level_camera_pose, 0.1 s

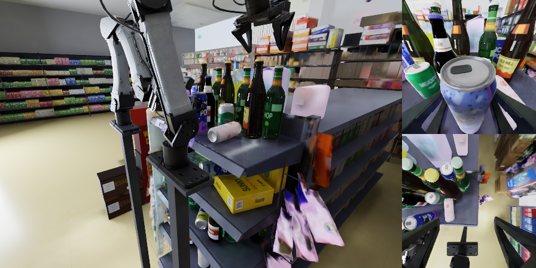R 175 -61 554, 35 89 30, 63 1 -78, 98. L -10 131 713, 79 14 60, 60 0 -80, 65. Camera 482, 0 34 94, 100 0 0
R544485389535589530563501422098 L497533428579514560560500420065

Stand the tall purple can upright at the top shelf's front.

L497534429578514561561502421023
